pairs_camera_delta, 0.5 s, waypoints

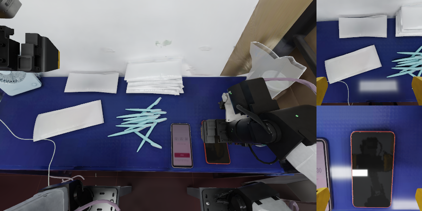R 206 86 462, 3 22 98, 100 -1 -3, 94. L -267 -91 299, 1 -2 100, 100 3 -1, 94. Camera 549, -1 -46 -89

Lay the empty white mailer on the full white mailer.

R: position x=-17 y=-56 z=-40 rotation rx=-12.0 ry=-1.1 rz=+1.2 grip=+1 | L: position x=+0 y=+0 z=+0 rotation rx=+0.1 ry=+0.0 rz=+0.0
